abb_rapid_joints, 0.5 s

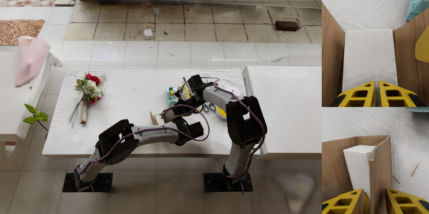R joints 20 111 71 -43 -43 6, 306 -81 66, -14 68 -72, 23 -69 -69, 22. L joints -69 128 95 -56 -41 -92, 253 -46 50, 62 23 -75, 38 -92 4, 3. Camera -98 -8 911, 47 -1 -88, 0 -100 0
T_ROB_R: MoveAbsJ [19.5,110.8,71.0,-42.7,-43.3,6.1], vmax, fine, tool0;
T_ROB_R: g_MoveTo 22.4;
T_ROB_L: MoveAbsJ [-69.2,127.9,95.1,-56.4,-41.1,-92.0], vmax, fine, tool0;
T_ROB_L: g_MoveTo 3.4;

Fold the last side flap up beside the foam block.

T_ROB_R: MoveAbsJ [20.0,108.3,72.8,-43.7,-44.4,6.9], vmax, fine, tool0;
T_ROB_R: g_MoveTo 22.2;
T_ROB_L: MoveAbsJ [-68.9,128.9,94.2,-58.4,-39.1,-91.5], vmax, fine, tool0;
T_ROB_L: g_MoveTo 2.4;
